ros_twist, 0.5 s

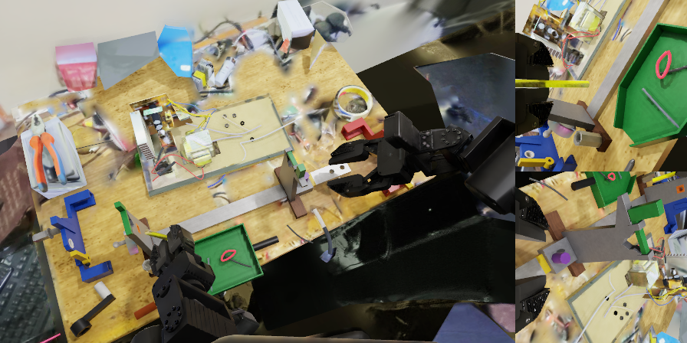R 439 -201 90, 26 72 -64, 94 -34 0, 41. L 350 152 143, 71 24 -66, -55 77 -31, 9. Camera 157 24 823, 40 -9 -91, -21 -98 0

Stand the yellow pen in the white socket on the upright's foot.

right_twist: {linear: {x: 0.000, y: 0.000, z: 0.000}, angular: {x: 0.00, y: 0.00, z: 0.00}}
right_gripper: {position: 0.041}
left_twist: {linear: {x: -0.027, y: 0.049, z: -0.003}, angular: {x: 0.41, y: -0.04, z: -0.09}}
left_gripper: {position: 0.000}
